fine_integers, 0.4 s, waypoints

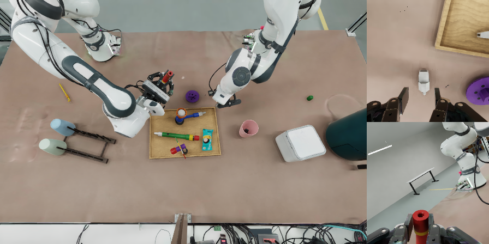R 342 -52 248, -87 49 -9, 47 76 -45, 24. L 340 201 62, -34 -8 -94, 25 -97 0, 40. Camera 829 28 933, -34 -2 -94, 0 100 -2
34234,-5159,24833,-7808,-14626,-347,2365,33962,20054,6237,30278,3771,-5404,4023

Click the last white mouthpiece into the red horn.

34248,-5115,24770,-7813,-14640,-368,3,32608,19585,1958,30269,3769,-5273,3988
